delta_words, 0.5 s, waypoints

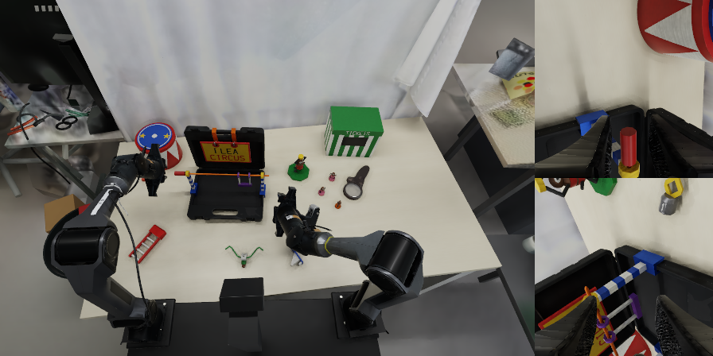R 42 810 428, -21 56 80, -24 76 -60, 42. L -351 779 527, 2 87 49, 3 -49 87, 28. Camera 950, 0 84 54, 100 0 0

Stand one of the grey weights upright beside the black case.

R right 13 down 23 near 1 tipnear 19 ccw 2 tipleft 12 open 2 L right 0 open 1
